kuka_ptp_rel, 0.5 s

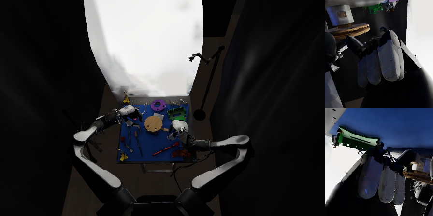R joints -37 -62 40 78 53 -101, 389 -72 43, 13 86 -50, -97 20 10, 24, tips 47 99 66, 49 49 71, 27 75 4, 40 74 -11, 54 71 -26. L joints 44 -71 99 40 -60 -17, 450 118 78, -56 -79 -24, 73 -61 30, 20, tips 31 -97 70, 28 -54 73, 13 -73 13, 26 -76 -3, 41 -77 -15. Camera -139 -24 1206, 53 0 -85, 0 -100 0

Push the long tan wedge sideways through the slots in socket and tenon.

R: PTP_REL {A1 1.11, A2 -1.55, A3 0.78, A4 1.21, A5 0.49, A6 -1.39}
R: GRIP(30.4)
L: GRIP(23.2)
